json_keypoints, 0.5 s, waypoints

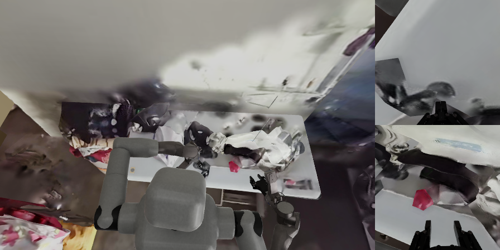R 273 -395 124, 79 24 -57, 30 -95 0, 38. L 381 -90 24, 18 -19 -97, 72 70 0, 0. Camera -103 -25 1227, 53 1 -85, 5 -100 2
{"right": {"points": [178.4, -424.2, 192.3, 264.1, -367.3, 124.0, 281.2, -422.5, 124.1]}, "left": {"points": [359.9, -67.5, 139.8, 388.4, -82.7, 23.8, 374.0, -96.7, 23.9]}}

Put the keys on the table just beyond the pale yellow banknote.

{"right": {"points": [178.4, -424.3, 192.0, 264.1, -367.4, 123.7, 281.3, -422.8, 123.8]}, "left": {"points": [364.9, -124.8, 167.0, 412.3, -100.7, 50.4, 354.3, -169.5, 47.4]}}
